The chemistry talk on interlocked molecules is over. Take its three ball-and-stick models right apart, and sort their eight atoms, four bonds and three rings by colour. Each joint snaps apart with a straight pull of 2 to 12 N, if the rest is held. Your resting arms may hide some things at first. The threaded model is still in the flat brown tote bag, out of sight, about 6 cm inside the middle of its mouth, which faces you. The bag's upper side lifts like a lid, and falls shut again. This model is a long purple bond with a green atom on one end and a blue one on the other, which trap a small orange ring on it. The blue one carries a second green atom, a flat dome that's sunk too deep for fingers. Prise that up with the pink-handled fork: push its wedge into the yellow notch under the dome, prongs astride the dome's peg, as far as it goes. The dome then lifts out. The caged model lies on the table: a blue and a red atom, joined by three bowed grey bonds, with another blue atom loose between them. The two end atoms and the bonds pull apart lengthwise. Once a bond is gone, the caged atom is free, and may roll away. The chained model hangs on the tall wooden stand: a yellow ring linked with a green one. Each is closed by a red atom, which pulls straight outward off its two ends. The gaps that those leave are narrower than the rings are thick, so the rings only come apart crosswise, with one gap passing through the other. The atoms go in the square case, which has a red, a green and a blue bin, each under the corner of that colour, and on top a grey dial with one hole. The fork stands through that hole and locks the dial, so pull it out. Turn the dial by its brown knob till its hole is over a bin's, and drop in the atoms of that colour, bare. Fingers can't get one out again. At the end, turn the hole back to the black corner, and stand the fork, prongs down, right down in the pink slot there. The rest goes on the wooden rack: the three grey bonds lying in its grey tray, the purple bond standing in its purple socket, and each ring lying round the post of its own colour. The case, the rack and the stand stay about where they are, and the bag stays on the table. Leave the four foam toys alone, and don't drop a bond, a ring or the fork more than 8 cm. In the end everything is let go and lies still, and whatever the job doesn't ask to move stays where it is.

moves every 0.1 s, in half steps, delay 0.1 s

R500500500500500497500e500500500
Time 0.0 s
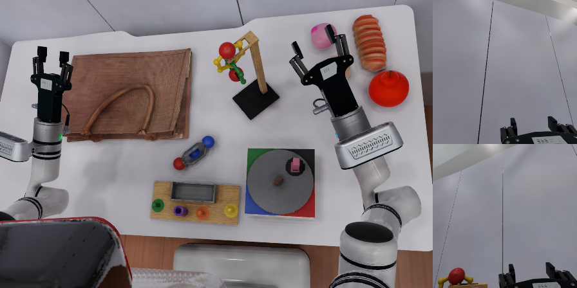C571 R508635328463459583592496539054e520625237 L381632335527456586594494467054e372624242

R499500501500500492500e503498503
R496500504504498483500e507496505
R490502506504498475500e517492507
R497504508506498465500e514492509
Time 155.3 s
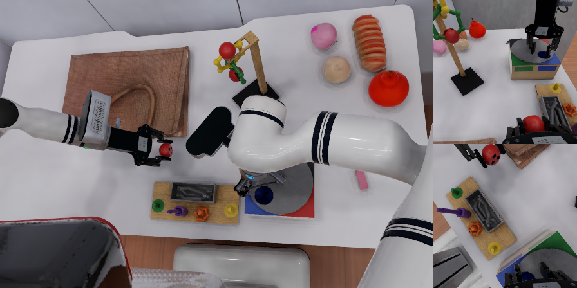C571 R476682272484599495560514579036e537587262 L429680292567574497495500400033e350608249

R531490505502508490500
R522492504502506493500
R524492503502510493500
R527492503503508492500
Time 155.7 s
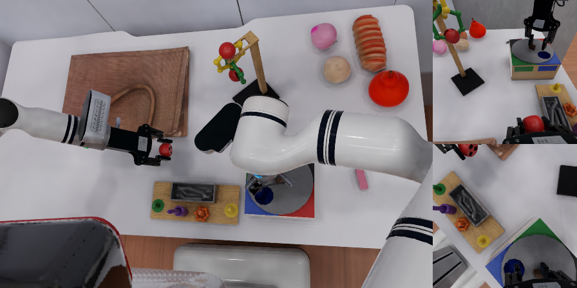C571 R483680273492600497568507573036e539584262 L428679292567574497495500400033e350607249

R521492503502506493500
R518494502500506494500
R515494502502506496500
R514494501502504496500
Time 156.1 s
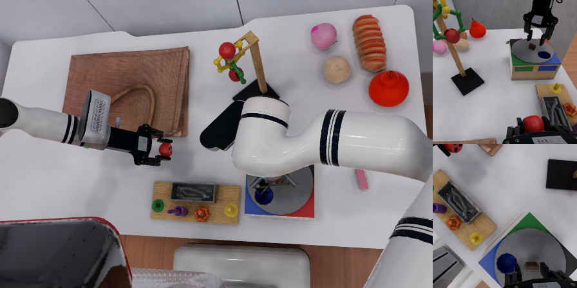C571 R488679273497600499572503569036e539583262 L428679292567574497495500400033e350607249

R513496502502504496500
R514496504502504496500
R510496502
R506498500
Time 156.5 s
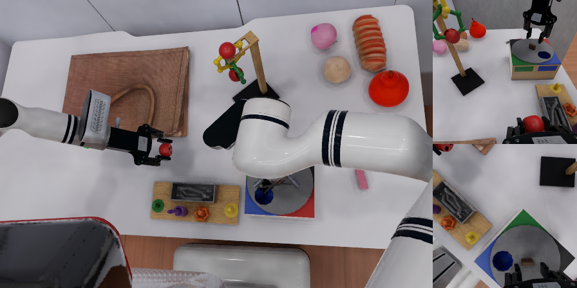C571 R490678273499600500574501567036e540582262 L428679292567574497495500400033e350607249

hold
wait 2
R503514500
R503526500
R499528499
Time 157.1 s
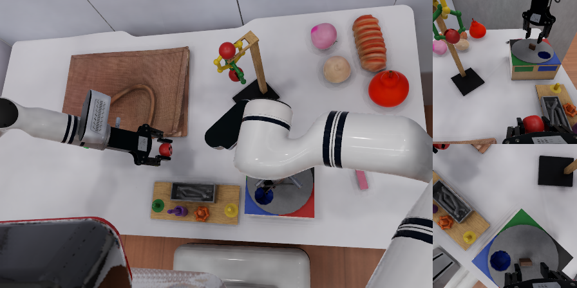C571 R491679274500600500574500567036e540582262 L428679292567574497495500400033e350607249

R496522498
R497520497
R497518497
R497516497500502500500
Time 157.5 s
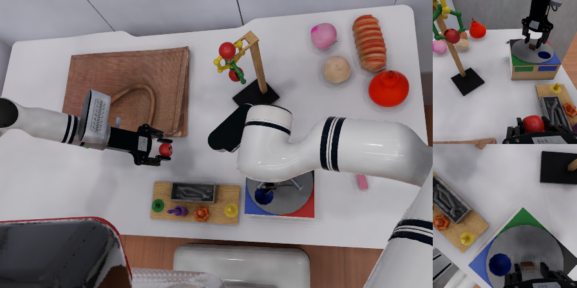C571 R491684274500600500574500567036e539585261 L428679292567574497495500400033e350607249

R497514500
R499514499
R499508499499500501463
R497504497499500501463
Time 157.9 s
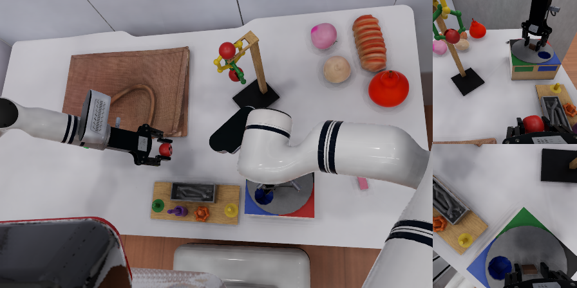C571 R491686274500600501575499566036e539587261 L428679292567574497495500400033e350607249

R499502499500500500476
R499502499500500500479
R499502499500500500479
R499502499500500500479
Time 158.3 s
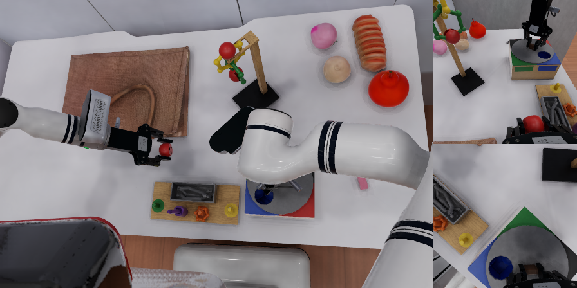C571 R491686274500600500575500566022e539587261 L428679292567574497495500400033e350607249

R497502500500464500490
R497502500500428500490
R497502500499418501490
R497502500499418501490
R497500500500418500490
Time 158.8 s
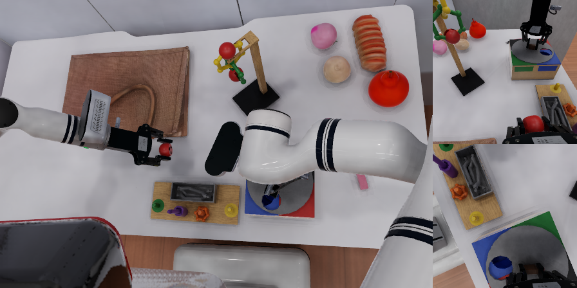C571 R491686274500600500541500591022e538585262 L428679292567574497495500400033e350607249

R497500500500418500490e497496503
R497502500500418500490e499500501
R497502497500418500490
R497502497500418500490
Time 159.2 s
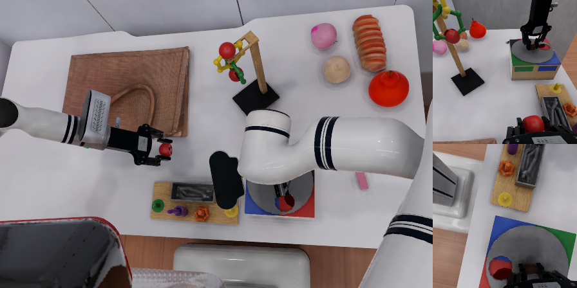C571 R490686274500600500472500596022e537582263 L428679292567574497495500400033e350607249

R497500497499418501490
R499500499499454501517
R499502499500490500517e502510496
R499502499500500500514e502514496
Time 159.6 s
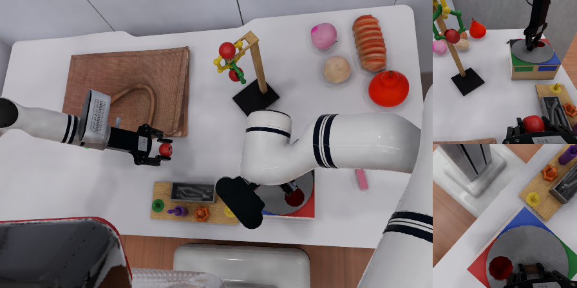C571 R490686274500600500434500575023e537580264 L428679292567574497495500400033e350607249

R499502496
R497500497
R497500497
hold
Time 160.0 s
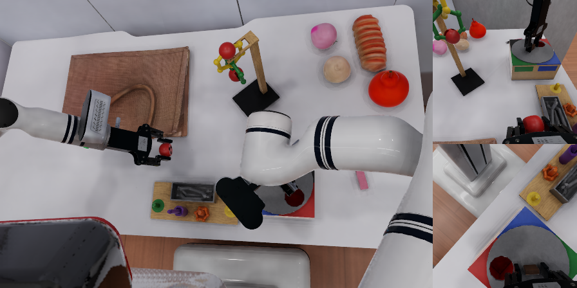C571 R490687274500600500434500575037e537581264 L428679292567574497495500400033e350607249

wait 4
R499470501500502500510
R499440501500504500510
R502424509503504500506
R507450507
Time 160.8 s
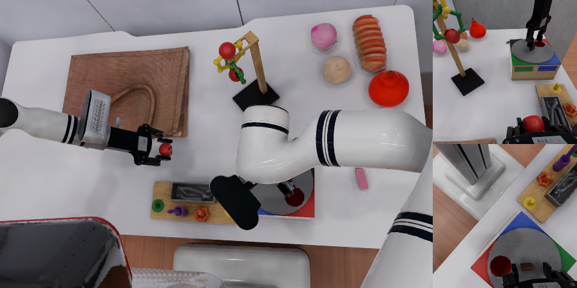C571 R489681273499600500435500576045e538578264 L428679292567574497495500400033e350607249

R502462517504518502500
R494458524504534504500
R491458529507540505500
R494464527507538505500
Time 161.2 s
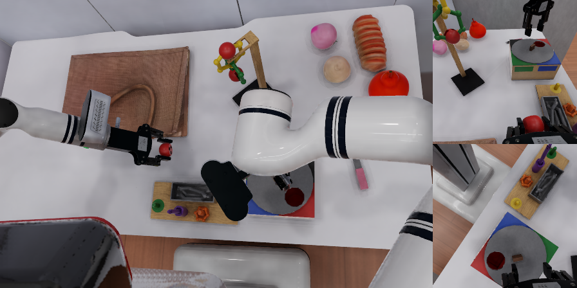C571 R488670276497600503449496586046e540571264 L428679292567574497495500400033e350607249

R493466525508538506500
R494464527508538506500
R493466528508536506500
R493466528507538507500e503494497
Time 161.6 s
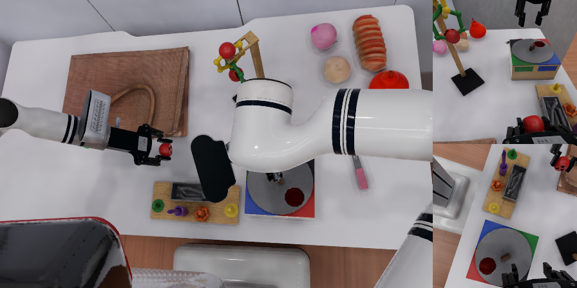C571 R486664281494599509475490596046e541568263 L428679292567574497495500400033e350607249

R491466526505538506500e501496499
R494468524505540506500
R492468524507538505500
R491466526508536506500
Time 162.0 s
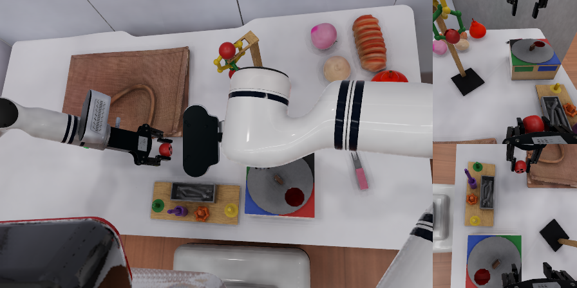C571 R484658286492599514501486599046e541567263 L428679292567574497495500400033e350607249

R490466528508536506500
R493468528508538506500
R490470528508538506500
R490470528507536505500
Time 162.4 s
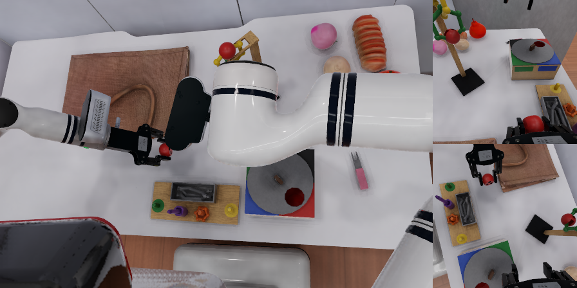C571 R482651291493597522533482593046e539564264 L428679292567574497495500400033e350607249

R489470526507536505500
R489472526508538506500
R489474526507538507500
R487474528507536507500
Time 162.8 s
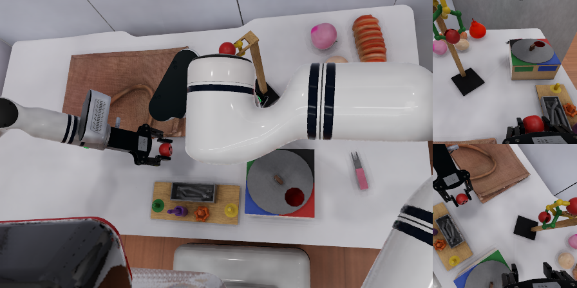C571 R480645296495596528558479579046e535562266 L428679292567574497496500400033e350607249

R489476526508538506500
R487478525507538505500
R486478526507536505500
R486480526507536507500
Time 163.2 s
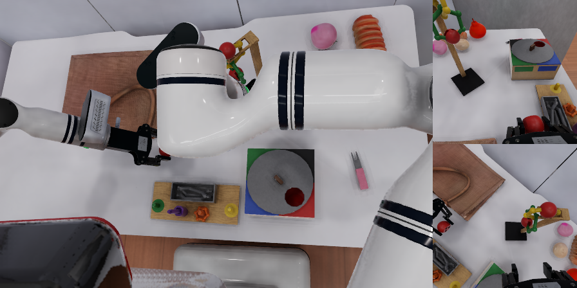C571 R478641301500594533578479558046e530560269 L428679292567574497496500400033e350607249

R487480525507538507500e468504512
R489482526508538506500
R486484523507536505500
R486484523505536506500
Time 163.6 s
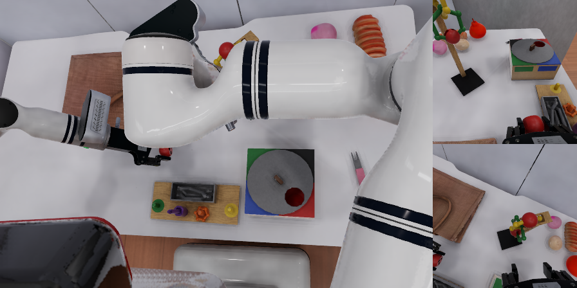C571 R476637306505593537593482533046e523560271 L428679292567574497496500400033e350607249

R487486525507538507500
R489486523508538506500
R489488521507534505500 L527496492489502502490
R489490521504530504500 L558490483476502503490
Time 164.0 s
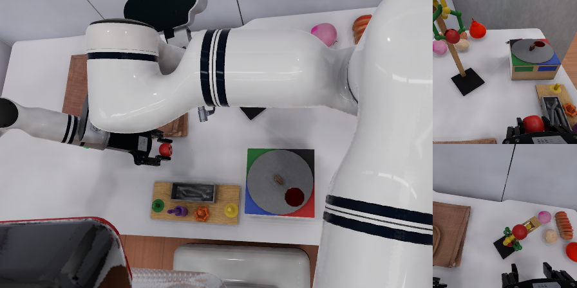C571 R473634311511591540599486506046e516560273 L429679292566575496496498400033e351607250

R492492515503524503500 L565486482479504500490
R492492515505524503500 L566486481477504499490
R492492518505528503500 L569488478472504501490
R493492517504524504500 L569486478476506500490
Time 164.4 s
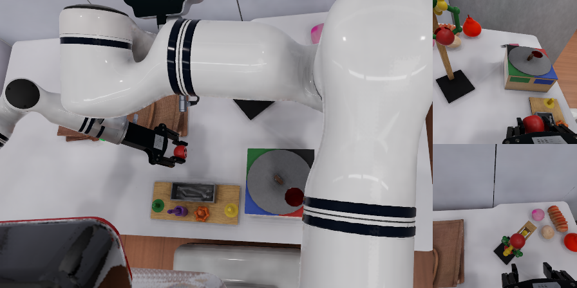C571 R472633315516590540598489486046e510559274 L440678289565574483496480402033e361606258

R492492515504522504500 L571486477482504500490
R492492515504526504500 L571490474483502502490
R489492515505526503500 L577490472484504501490
R491492514505526503500 L575492470492504500490
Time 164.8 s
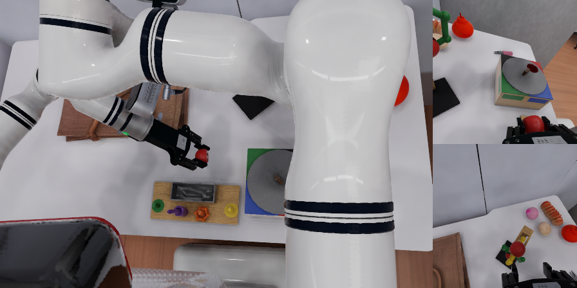C571 R471631318520590539594493468046e505559274 L453676285564571472496467406033e373605265

R492492515504524504500 L576494467
R493490517504524504500 L573500467
R492490515504526504500 L568506468508502500490
R489492515505526503500 L570506467516502499490
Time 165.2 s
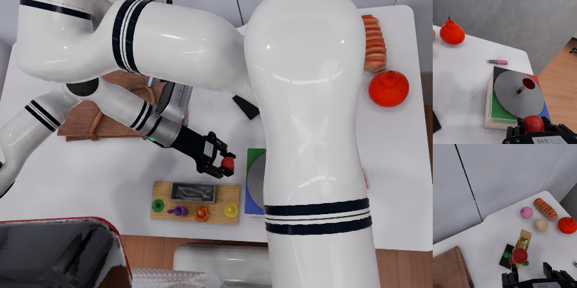C571 R470630321524590537587497451046e499559274 L468674280565570470495465406033e381606266

R489492515505526503500 L567506467517502498490
R494494508503514503500 L566510468520500498490
R497496503 L566510468524500497490
Re497508500 L567508467527502497490
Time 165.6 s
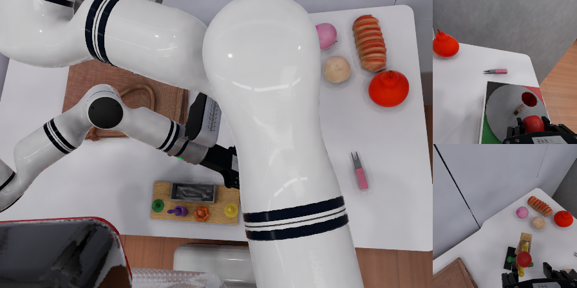C571 R468629323527589536580500440046e493558273 L480675274565573478495475403033e383609264

L564508470524502497490e520500501
R503502500 L558508472523502496490e524496506
L549506480521500497490
L541504482517502498490
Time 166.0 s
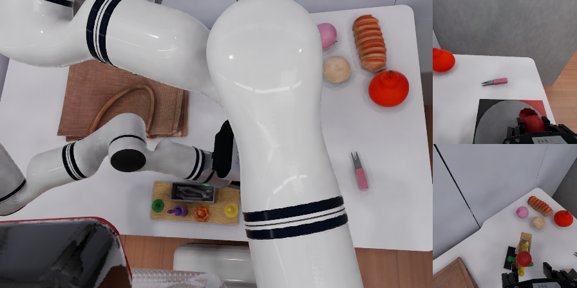C571 R468629323527589536580500440046e493559273 L492677268566574490496490401033e386610263

L531502486513504499490
L517510492507502499490
L509518495e507490507
L503522497e505486512
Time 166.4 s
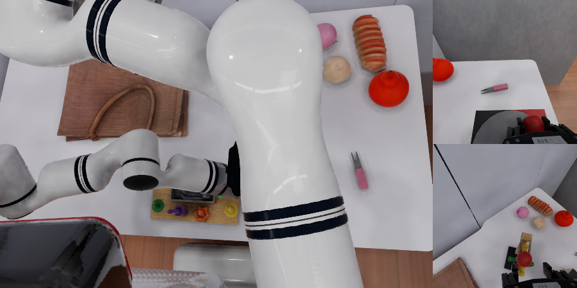C571 R468628323527589536580500440046e493559273 L498679266567574496495498400033e391611262

L504512502
L503510500
L503512495501500499490
L505514493
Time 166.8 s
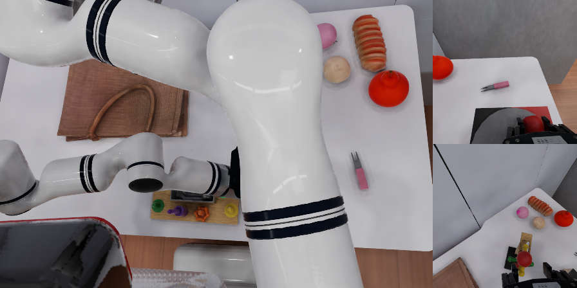C571 R468628323527589536580500440046e493559273 L498682266567575497495499400033e391610263

L503514497e508488509
L501508499e508482515
L501500501503502500514
L501500501501500501513
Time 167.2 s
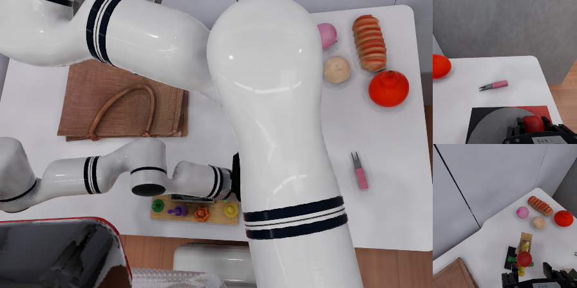C571 R468628323527589536580500440046e493559273 L499684265567574497496500400033e392609264

L500500500500500500511
hold
hold
hold
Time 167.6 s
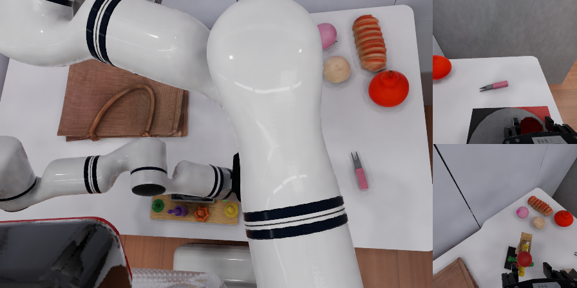C571 R468628323527589536580500440046e493559273 L499684265567574497495500400044e392609264

hold
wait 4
R505516506
R509530513500502500500
R508524509
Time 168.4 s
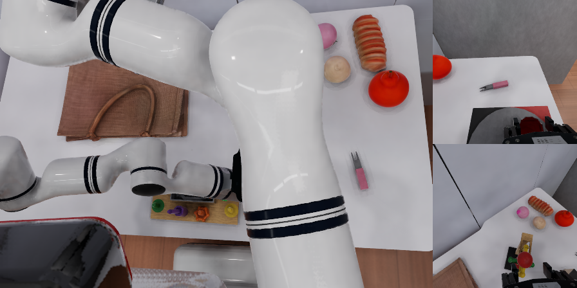C571 R468629324527589536580500440046e494560274 L499684265567574497495500400044e392609264

R505520506
R505522509501502499500
R505524509
R501514504
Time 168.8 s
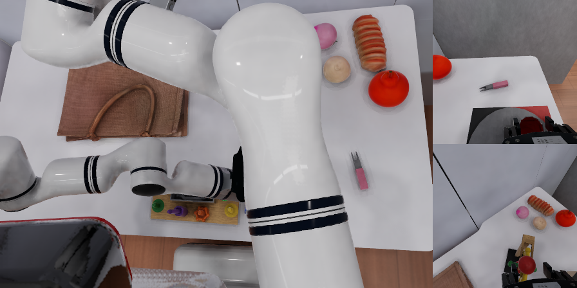C571 R470635326528589536579500438046e494563274 L499684265567574497495500400044e392609264

R503510503
R504512504
R505514506
R504512504
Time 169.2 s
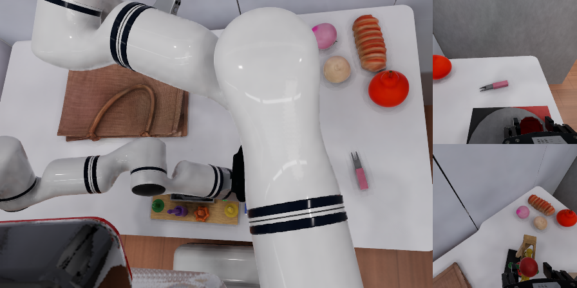C571 R471637326528589536579500438046e494564274 L499684265567574497495500400044e392609264

R504512504
R503512506500502500500
R503508503
R501504501500500500460
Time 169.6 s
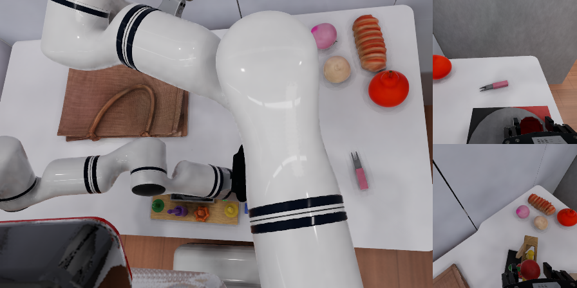C571 R471639327528589535578500437046e494566274 L499684265567574497495500400044e392609264

R500500500500500500460
R499500501500500500466
R499500501500500500469
R500500500500498500469
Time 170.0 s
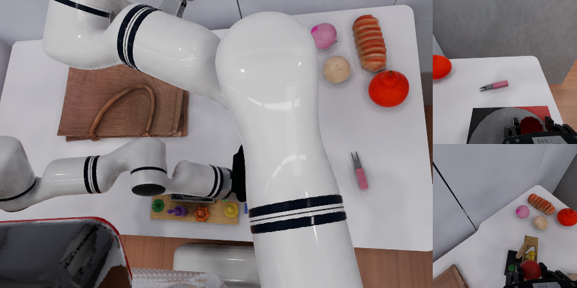C571 R471640327529589535578500437031e494566274 L499684265567574497495500400044e392609264

R500500500500498500469
hold
hold
hold
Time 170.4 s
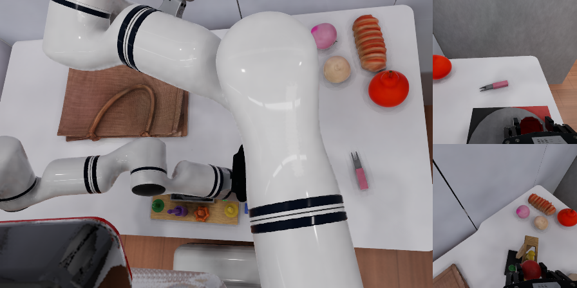C571 R471640327528589535578500438031e494566274 L499684265567574497495500400044e392608264

hold
R500492500 L483476502501498499475
R500486500 L467450505500498497475
R499482501 L459444515503498497483
R482486489 L454452530506490489500
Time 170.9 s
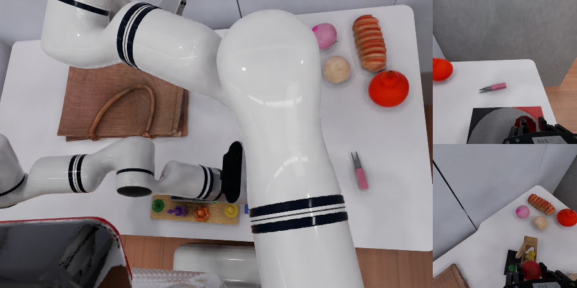C571 R472639327528589535578500438031e494565274 L496679264568573496496499400022e388607265

R470490478 L448458535510484481500
R467496478 L453474534508484485500
R465498475 L453476534507484483500
R459498469 L451464535507482478500
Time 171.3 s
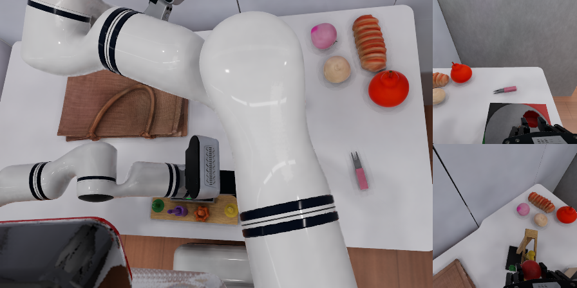C571 R467637324528589535578500437031e491564273 L487669270576565506505504400020e371609261

R465498475 L457476533505484485500
R466498477 L457476533505484485500
R462498472 L454464536508482479500
R467500475 L457474530507484483500
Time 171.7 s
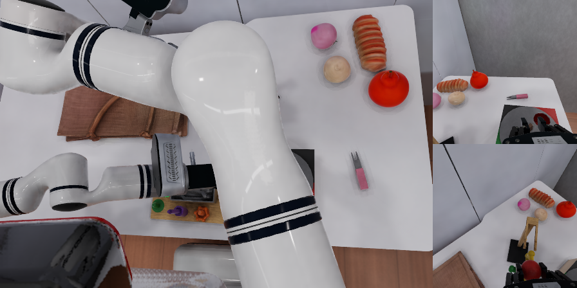C571 R460637319528589535578500437031e486564272 L479663276583554517516506402020e359611252

R478498485500482500490 L454476530507484483500
R486496491500470500490 L453464534508482479500
R493496495500478500490 L457476527505484485500
R497496497500478500490 L459476526505486485500
